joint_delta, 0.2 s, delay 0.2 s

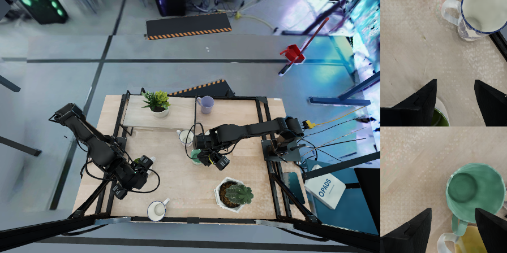R joints 7 108 95 -65 -5 -36, -67 -61 161, -12 19 -97, 73 68 5, 40. L joints -41 74 63 -55 0 -7, -197 237 183, -27 -29 -92, -82 58 6, 36. Camera -253 20 932, 41 0 -91, 2 -100 0

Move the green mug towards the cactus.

R504507465543502502501 L500500500501501500501
